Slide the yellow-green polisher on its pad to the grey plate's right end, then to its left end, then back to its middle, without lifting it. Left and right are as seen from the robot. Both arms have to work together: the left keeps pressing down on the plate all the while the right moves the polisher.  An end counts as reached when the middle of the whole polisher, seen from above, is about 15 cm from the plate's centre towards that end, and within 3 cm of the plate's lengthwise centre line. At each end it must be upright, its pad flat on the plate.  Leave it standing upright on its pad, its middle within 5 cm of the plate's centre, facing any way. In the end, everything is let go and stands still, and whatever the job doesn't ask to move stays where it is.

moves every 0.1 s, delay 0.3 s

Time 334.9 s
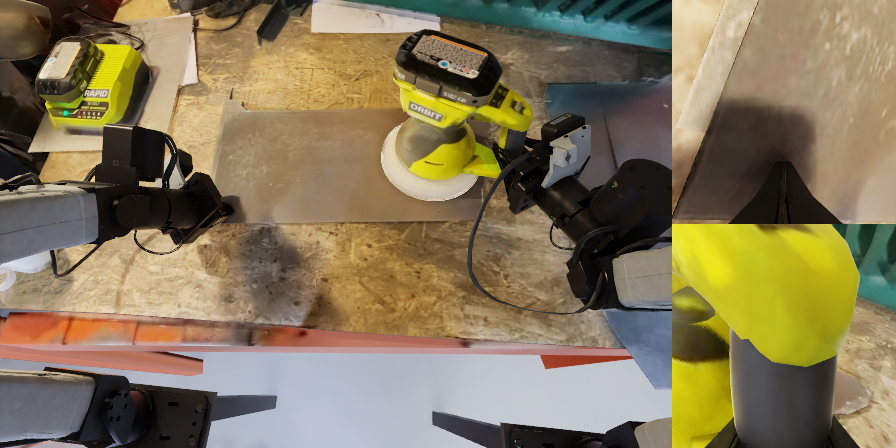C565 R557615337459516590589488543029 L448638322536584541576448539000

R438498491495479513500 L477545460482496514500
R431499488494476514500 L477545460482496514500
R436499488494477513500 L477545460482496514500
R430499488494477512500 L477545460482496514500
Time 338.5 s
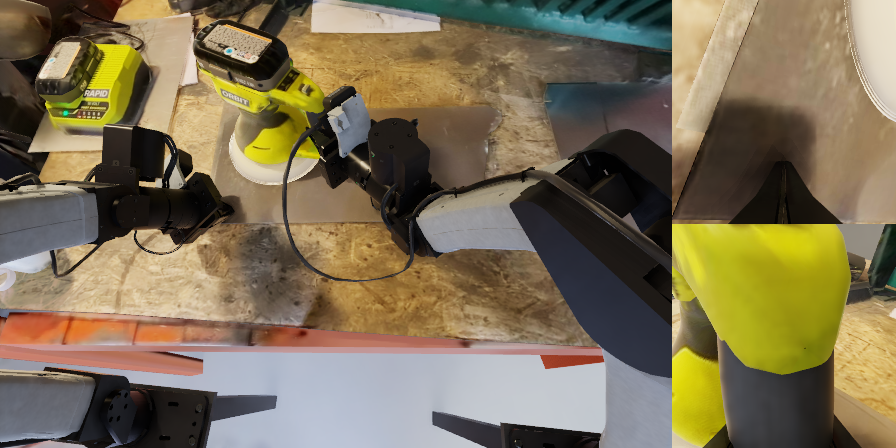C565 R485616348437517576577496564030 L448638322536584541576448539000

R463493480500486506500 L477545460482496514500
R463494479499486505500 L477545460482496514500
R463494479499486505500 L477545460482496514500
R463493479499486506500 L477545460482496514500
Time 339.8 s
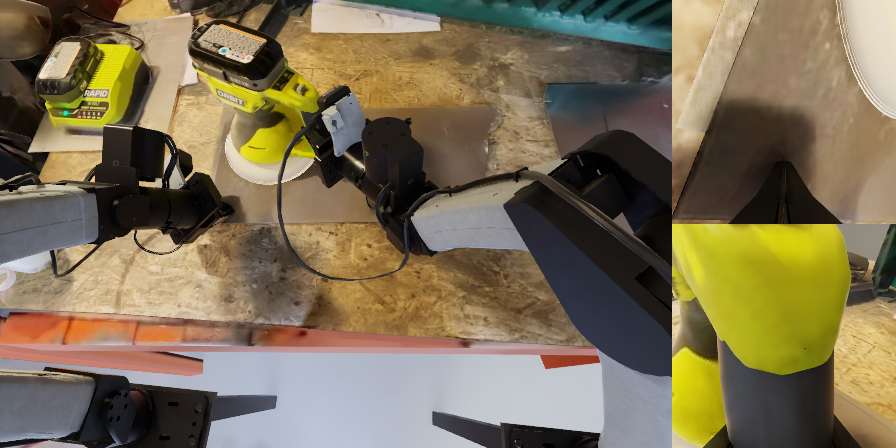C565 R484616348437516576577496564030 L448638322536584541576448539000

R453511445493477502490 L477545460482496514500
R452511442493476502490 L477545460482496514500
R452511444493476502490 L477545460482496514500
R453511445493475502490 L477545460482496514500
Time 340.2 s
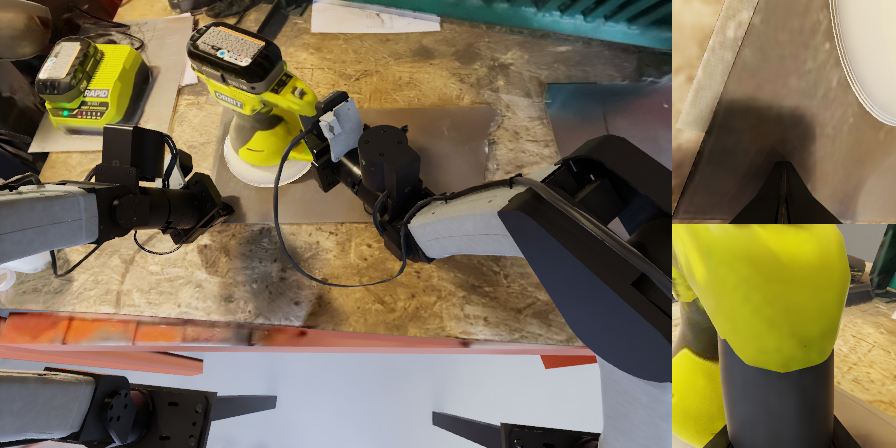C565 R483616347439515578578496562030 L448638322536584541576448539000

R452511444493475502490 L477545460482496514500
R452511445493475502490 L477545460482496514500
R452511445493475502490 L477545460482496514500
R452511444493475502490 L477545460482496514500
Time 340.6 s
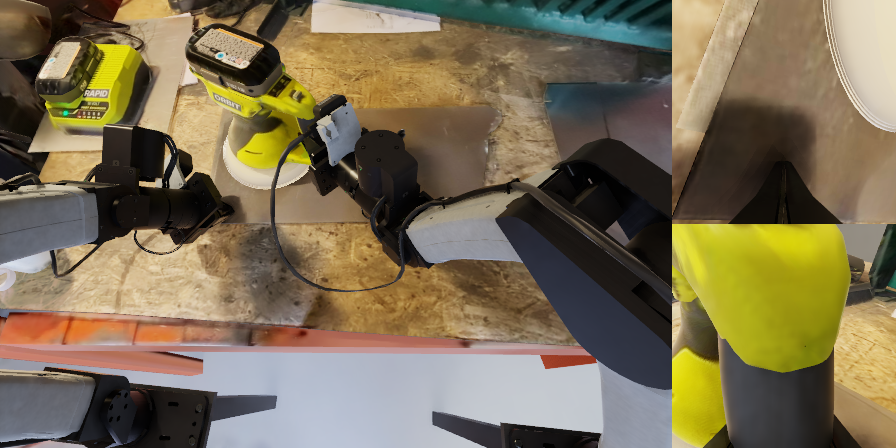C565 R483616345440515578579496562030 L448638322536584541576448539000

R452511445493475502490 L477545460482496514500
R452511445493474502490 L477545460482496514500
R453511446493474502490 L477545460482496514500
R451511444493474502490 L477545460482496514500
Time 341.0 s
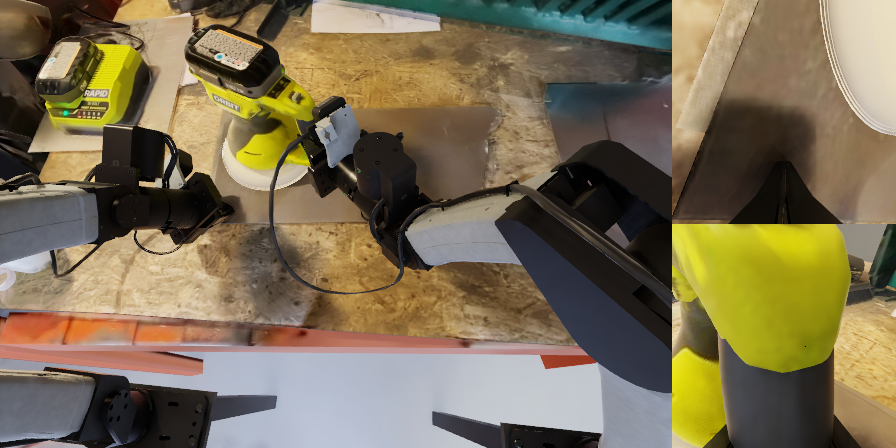C565 R483616345440516578579496561030 L448638322536584541576448539000

R451511444493474502490 L477545460482496514500
R452511444493474502490 L477545460482496514500
R452511445493474502490 L477545460482496514500
R452510446494474502490 L477545460482496514500
R452511446493474502490 L477545460482496514500
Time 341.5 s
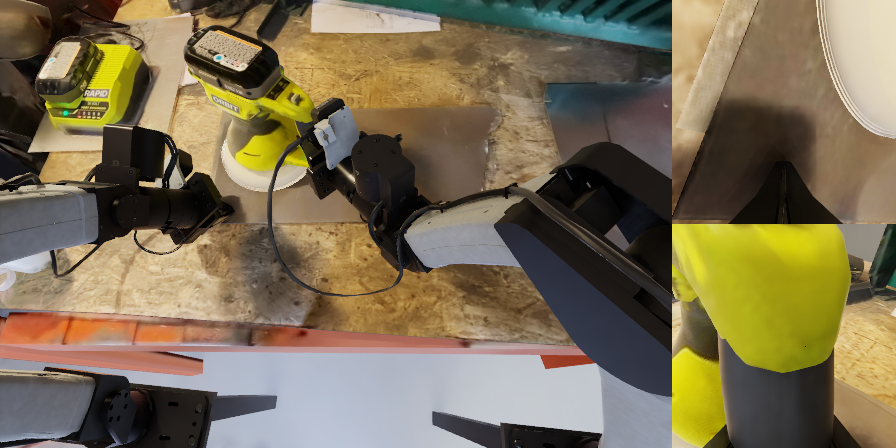C565 R482616344440516579579496561030 L448638322536584541576448539000

R452511446493474502490 L477545460482496514500
R452511446494474502490 L477545460482496514500
R452511446494474502490 L477545460482496514500
R452511446493474502490 L477545460482496514500
R452511446493474502490 L477545460482496514500
R453511446493474502490 L477545460482496514500
R452511446494474502490 L477545460482496514500
R452511446493474502490 L477545460482496514500
R500500500500500500490 L477545460482496514500
L477545460482496514500
R497501497 L477545460482496514500
R495501496 L477545460482496514500
R504501498500500499504 L477545460482496514500
R512502500500502498500 L477545460482496514500
R526503503501505497500 L477545460482496514500
R539504506501508495500 L477545460482496514500
R550505508501509494500 L477545460482496514500
R559505511501512494500 L477545460482496514500
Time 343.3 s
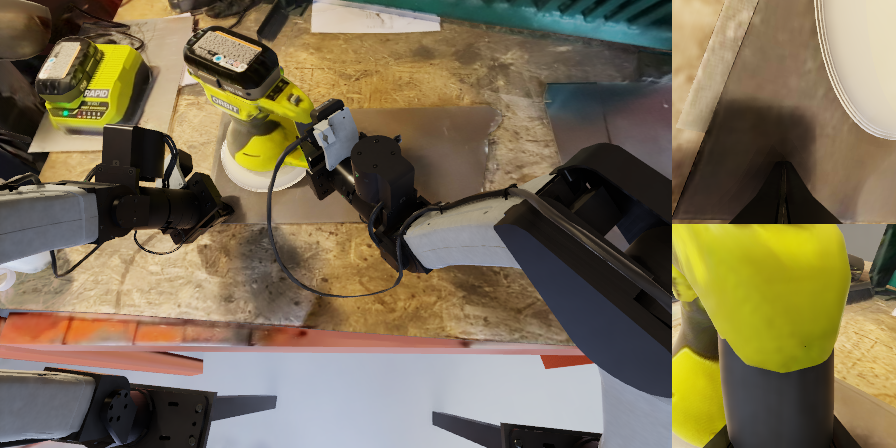C565 R483616344440515579579496561030 L448638322536584541576448539000

R566504511501512495500 L477545460482496514500
R570504510501512496500 L477545460482496514500
R572504509500511497500 L477545460482496514500
R572503509500511498500 L477545460482496514500
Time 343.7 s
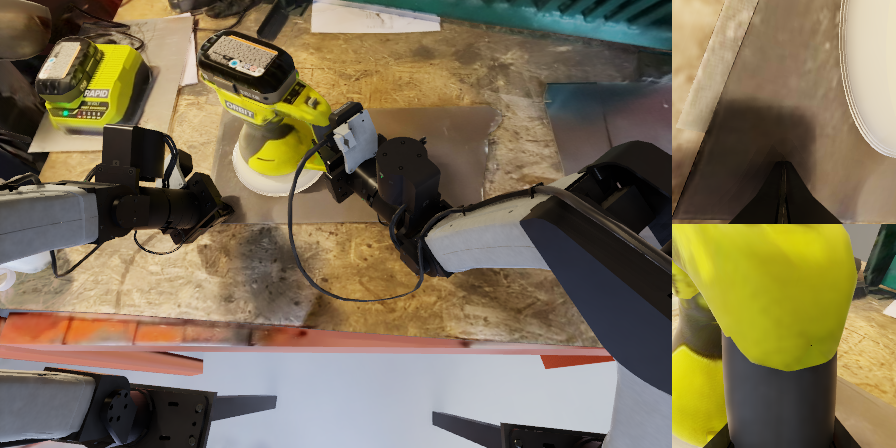C565 R490616342439516577577493563030 L448638322536584541576448539000

R568502508499511499500 L477545460482496514500
R561501507499511500500 L477545460482496514500
R554501507498511501500 L477545460482496514500
R542500508498511501500 L477545460482496514500
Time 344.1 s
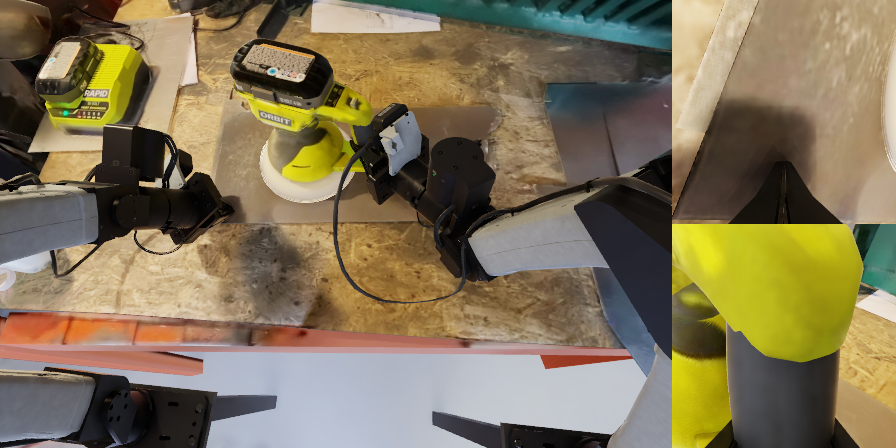C565 R505616341438516577577489563029 L448638322536584541576448539000

R539500508498511501500 L477545460482496514500
R538499508498511502500 L477545460482496514500
R539499508498511502500 L477545460482496514500
R538499509498512502500 L477545460482496514500
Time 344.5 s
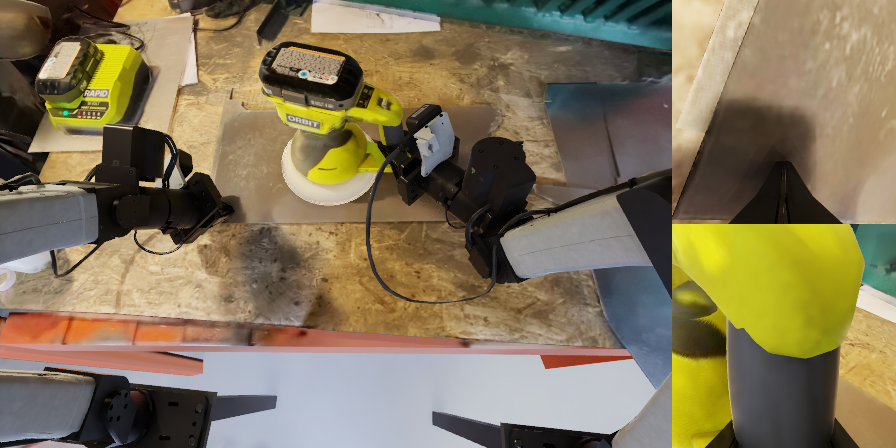C565 R514616341438516577576489564029 L448638322536584541576448539000

R536499509498512502500 L477545460482496514500
R535499509498512502500 L477545460482496514500
R536498509499512502500 L477545460482496514500
R536498509499512502500 L477545460482496514500
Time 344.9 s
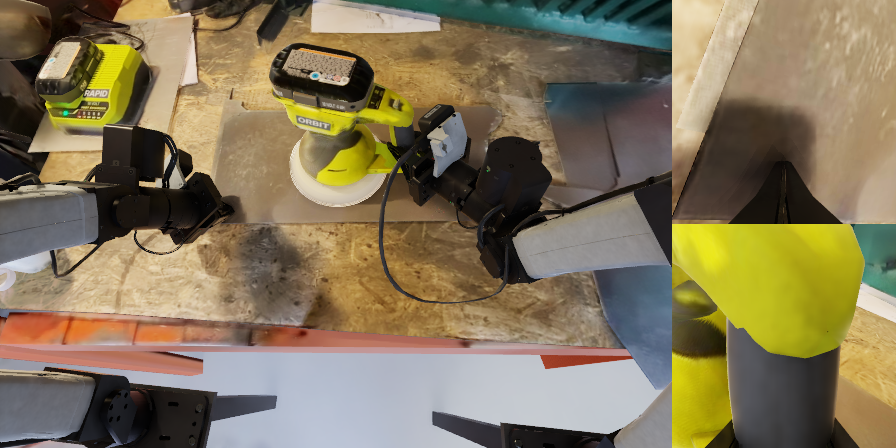C565 R518616340437516576575488565029 L448638322536584541576448539000

R533498509498512502500 L477545460482496514500
R530498509498513502500 L477545460482496514500
R527498510498513502500 L477545460482496514500
R527498510498513502500 L477545460482496514500
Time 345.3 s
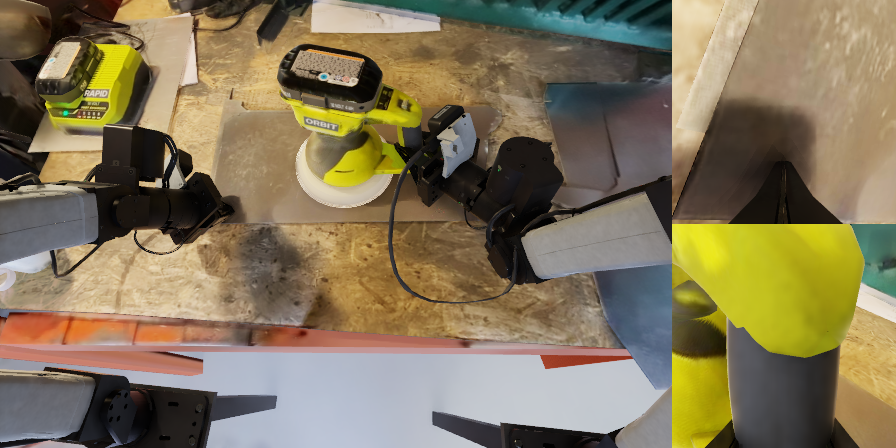C565 R521616340437516576575488565029 L448638322536584541576448539000

R526498510498513502500 L477545460482496514500
R526498510498513502500 L477545460482496514500
R527498510498513502500 L477545460482496514500
R526498510498513502500 L477545460482496514500
R526498510498513502500 L477545460482496514500
R512499503499506501540 L477545460482496514500
R498500497499500500540 L477545460482496514500
R490500494500496500527 L477545460482496514500
R489498492500495500507 L477545460482496514500
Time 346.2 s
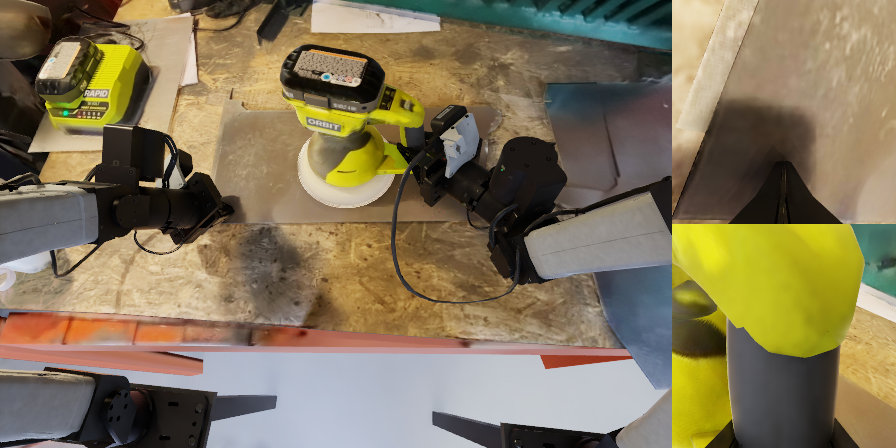C565 R522616340437516576576489564038 L448638322536584541576448539000

R491497492500496501500 L477545460482496514500
R497496487500497501500 L481538466484497512500
R503494480 L484531472487497510500
R511489473501497501500 L489521482492498506500
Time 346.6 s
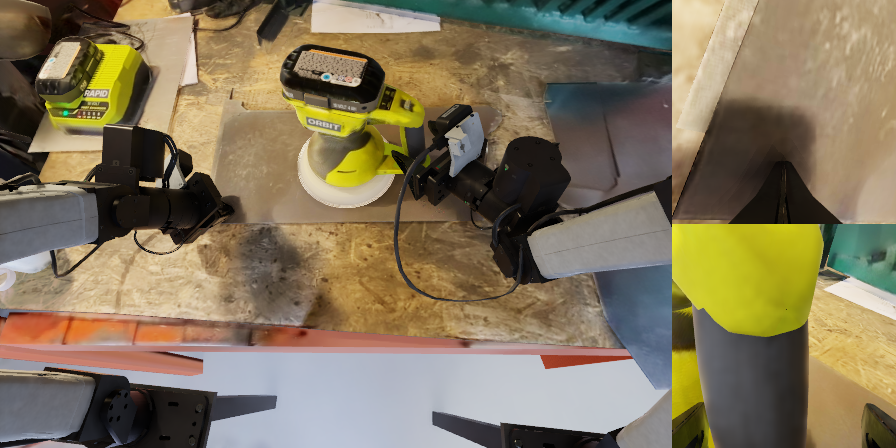C565 R524617341439517577577489563074 L448638322536584541576448539000

R515483469503497501500 L495511492496499503500
R513485478503498501500 L495512490495499503500
R512487478502498501500 L494505488495499502500
R511489477502497501500 L493497488496500502500
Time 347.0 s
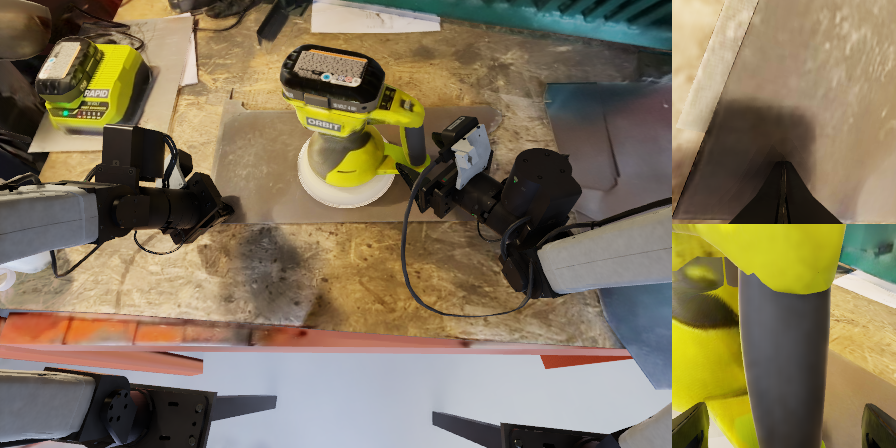C565 R526617335438519576576490564074 L448638322536584541576448539000

R512489477 L493491490497500501500
R506491485502497500500 L492485494
R500494491 L492481498
R498497494 L492478503504500501500
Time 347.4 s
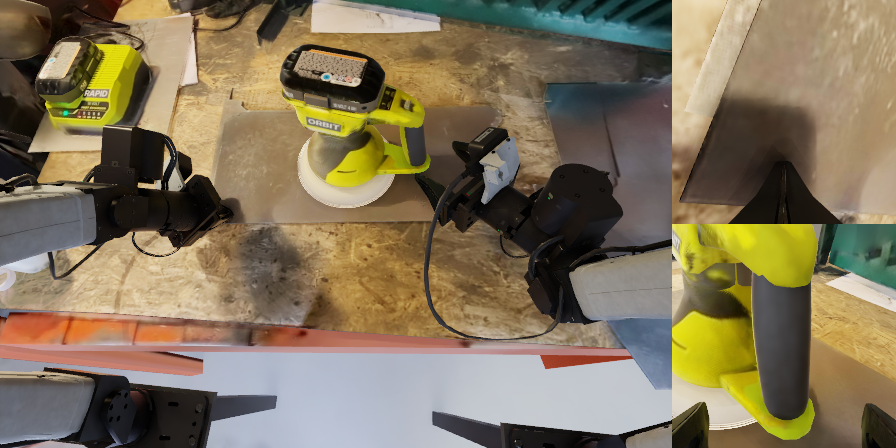C565 R532614328438518576576490564074 L448638320536585538576450541000

R498499495 L493477506506500501500
R498499496 L494478508506500501500
R499498496 L494478508506501501500
R499498496 L493479508505501501500
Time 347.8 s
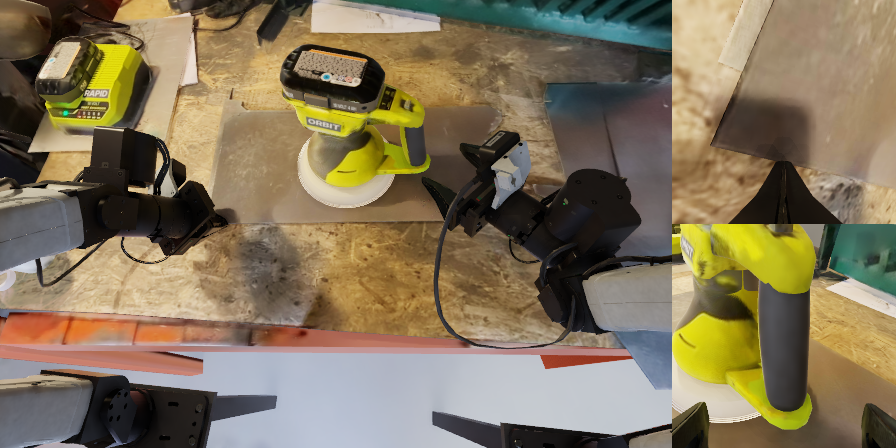C565 R533612326437517576575489565074 L447636315535587534576452544000

R499498496 L493478510506501500500
R498498496 L495478512506501500500
R498498496 L496481511506501500500
R499498496 L497483511506501501500
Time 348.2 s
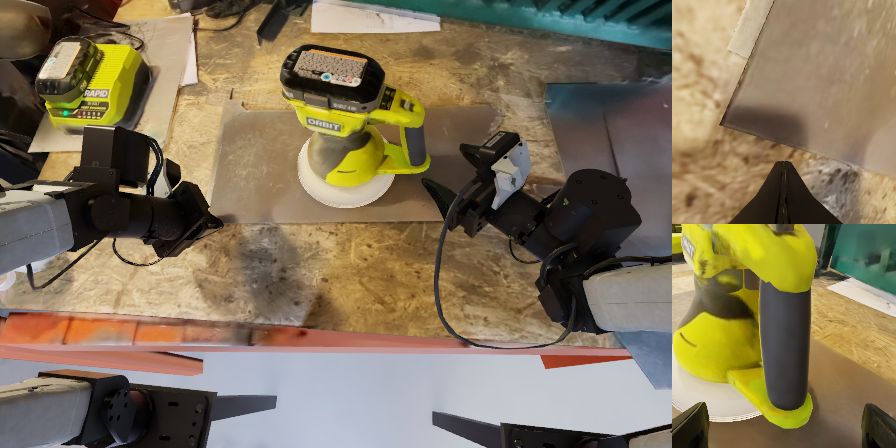C565 R533612326437517576575489565074 L446634314535587533576453544000

R499498496 L496485511506500501500
R498498496 L496486511506500501500
R498499496 L496486510505500501500
R498499496 L496486510505500501500
